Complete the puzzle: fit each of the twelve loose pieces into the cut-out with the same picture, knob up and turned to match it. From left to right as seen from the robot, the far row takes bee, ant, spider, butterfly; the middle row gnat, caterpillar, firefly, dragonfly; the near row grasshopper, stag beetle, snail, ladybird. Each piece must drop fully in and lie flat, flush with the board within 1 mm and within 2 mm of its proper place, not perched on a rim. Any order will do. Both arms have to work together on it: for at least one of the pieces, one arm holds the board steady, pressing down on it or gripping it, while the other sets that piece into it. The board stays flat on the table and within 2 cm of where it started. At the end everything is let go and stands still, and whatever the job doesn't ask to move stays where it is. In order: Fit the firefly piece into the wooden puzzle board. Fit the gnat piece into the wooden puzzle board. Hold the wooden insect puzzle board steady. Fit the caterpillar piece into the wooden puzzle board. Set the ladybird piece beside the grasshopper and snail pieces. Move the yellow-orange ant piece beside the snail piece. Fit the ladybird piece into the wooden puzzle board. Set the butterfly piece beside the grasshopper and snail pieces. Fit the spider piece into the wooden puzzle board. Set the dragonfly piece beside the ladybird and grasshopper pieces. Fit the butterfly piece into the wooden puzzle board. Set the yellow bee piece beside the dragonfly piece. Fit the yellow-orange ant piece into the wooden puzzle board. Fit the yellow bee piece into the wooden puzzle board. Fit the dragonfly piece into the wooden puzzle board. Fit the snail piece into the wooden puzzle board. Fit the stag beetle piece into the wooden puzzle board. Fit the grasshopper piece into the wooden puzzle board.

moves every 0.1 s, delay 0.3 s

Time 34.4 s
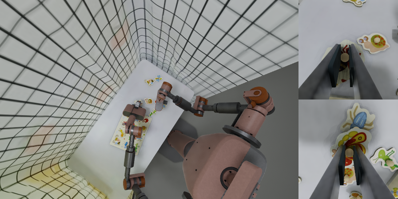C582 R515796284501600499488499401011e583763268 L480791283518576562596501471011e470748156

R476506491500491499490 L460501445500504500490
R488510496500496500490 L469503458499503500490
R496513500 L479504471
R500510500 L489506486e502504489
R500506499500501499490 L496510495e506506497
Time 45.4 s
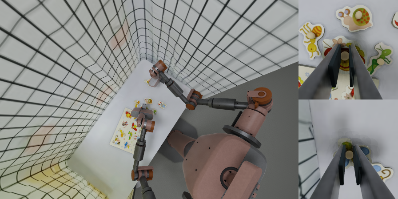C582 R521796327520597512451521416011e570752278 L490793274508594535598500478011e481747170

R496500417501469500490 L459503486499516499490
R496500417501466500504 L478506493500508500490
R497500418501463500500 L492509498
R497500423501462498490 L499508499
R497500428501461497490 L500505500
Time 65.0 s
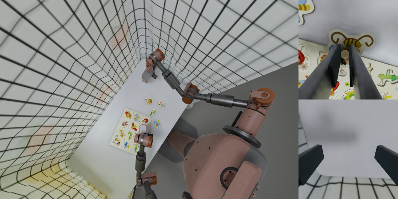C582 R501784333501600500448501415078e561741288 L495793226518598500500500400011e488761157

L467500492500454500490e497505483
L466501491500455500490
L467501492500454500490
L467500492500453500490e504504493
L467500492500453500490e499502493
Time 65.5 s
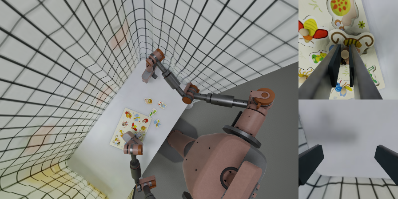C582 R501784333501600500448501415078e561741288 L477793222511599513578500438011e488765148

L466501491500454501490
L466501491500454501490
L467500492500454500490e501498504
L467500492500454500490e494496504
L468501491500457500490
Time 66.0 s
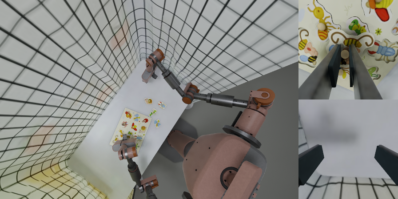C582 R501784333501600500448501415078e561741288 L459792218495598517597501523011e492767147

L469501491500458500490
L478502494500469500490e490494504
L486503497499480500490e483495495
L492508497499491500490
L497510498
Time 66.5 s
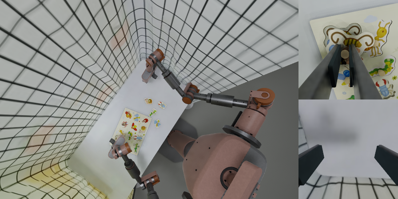C582 R501784333501600500448501415078e561741288 L443793214485598510549499587011e493766151

L500508499e489500488
L500506499e485498487
L499503498
hold
hold
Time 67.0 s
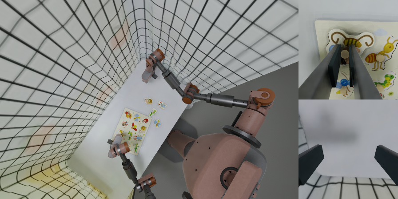C582 R501784333501600500448501415078e561741288 L441797214484598508537499593011e488765148

hold
L500501500
L500503499500499500490
L500504499
L500504499e489498490
L501503500e488497491
hold
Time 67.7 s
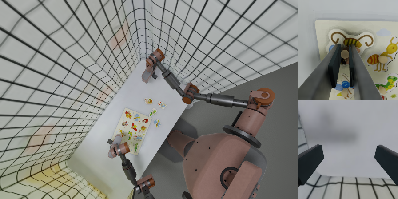C582 R501784333501600500448501415078e561741288 L440797214484598508537499593011e486765146

hold
hold
hold
L500498499
L500497498
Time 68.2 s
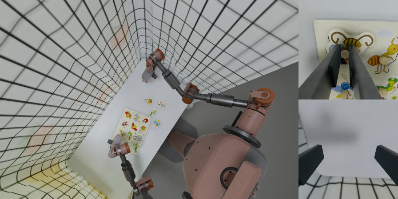C582 R501784333501600500448501415078e561741288 L440798214484598507537499593011e483764144

L500498499
L500500499e491497493
L501502500e489497492
L500502500
hold
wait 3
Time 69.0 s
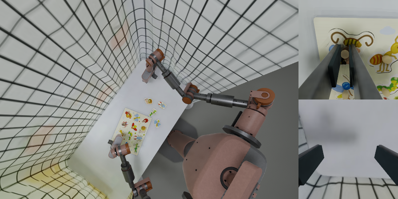C582 R501784333501600500448501415078e561741288 L441798213484598507537499593011e482764142

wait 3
L500497500500500500540
L500494500500500500540
L503488501500502500540
L505484503500503501529
L521489511501512503517e495498497
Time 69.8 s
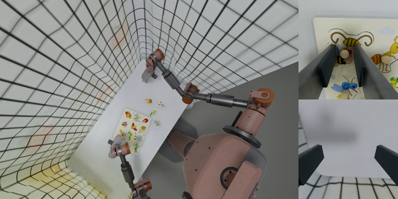C582 R501784333501600500448501415078e561741288 L441798213484598507537499593036e481764142

L537495519502520504500e499502493
L555499526504529506500
L567500532506535507500
L573500535507537506500
L575500535508538505500
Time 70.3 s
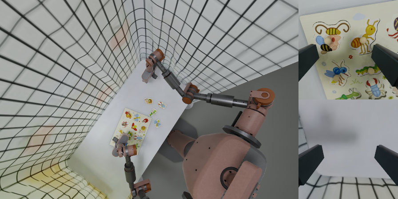C582 R501784333501600500448501415078e561741288 L455792221480597515561500579077e480763142

L576500536509538504500
L576500535509538503500e523510506
L571500533509536501500e528511509
L569500532509533499500
L551502524506524499500
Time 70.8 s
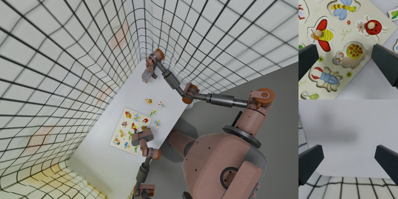C582 R501784333501600500448501415078e561741288 L493793240491591540598501519077e486767141

L534504516504516499500e521506507
L516507508502508500500e526510501
L505510502
L502508500
L500506500e514505498
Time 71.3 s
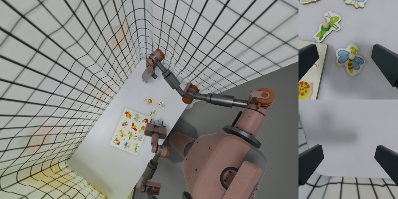C582 R501784333501600500448501415078e561741288 L516793251510586550598501479077e494770144

L499503500e513505499
hold
hold
hold
hold
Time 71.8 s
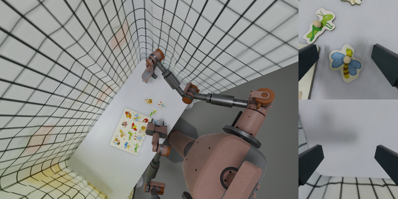C582 R501784333501600500448501415078e561741288 L517796251511586550598500478077e501773143

L501507497500500500460
L502513494500500500460
L502510495500501500460
L500505498500501500464e514505497
L500502500500500500480e514504500
hold
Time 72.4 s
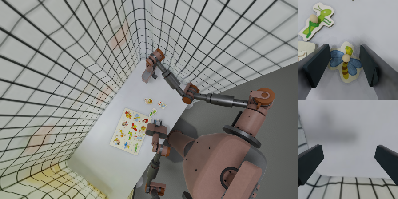C582 R501784333501600500448501415078e561741288 L517799250511586550598500479034e502773141

L500496500
L500493500
L498485500500501500490
L497478501500502500490
L484481505500512500504e480490513
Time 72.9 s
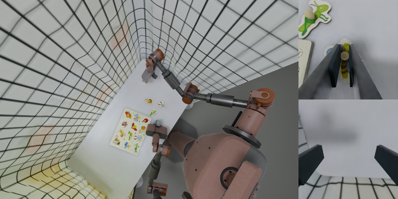C582 R501784333501600500448501415078e561741288 L518800250511586549598500478011e504774141

L472488508500521500500e462483511
L454494512500531499490
L441498513500540500490
L437499514500539499504
L438498514499537499500
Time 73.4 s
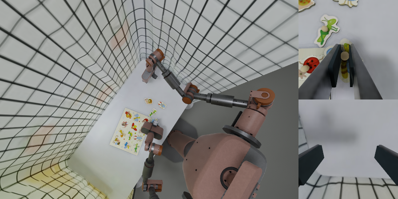C582 R501784333501600500448501415078e561741288 L511792251524586545588500453010e494768148

L452501510498527500490e463444534
L467502507498517500490e477455527
L482506504499509500504
L493509502
L499508500500500500490
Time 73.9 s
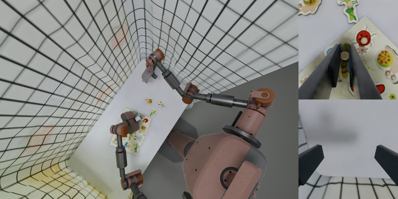C582 R501784333501600500448501415078e561741288 L483792257545586522541501409010e468743161

L500504500
L500502500500500500504e495495499
Le495494499
L500501499500500500490
hold
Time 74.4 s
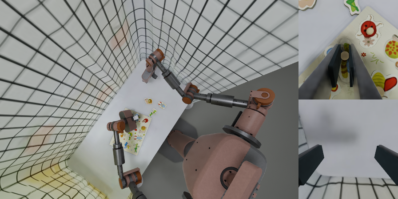C582 R501784333501600500448501415078e561741288 L481795258547586519537501407010e466738165

L500500500500500500504
hold
L500500500500500500490
L499502500500501500490
L497505500500502500504
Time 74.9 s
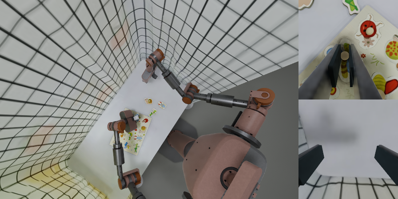C582 R501784333501600500448501415078e561741288 L481796258547586519536501407011e465737164

L498506500
L500506500500500500490
L500504500
L500501500500500500504
hold
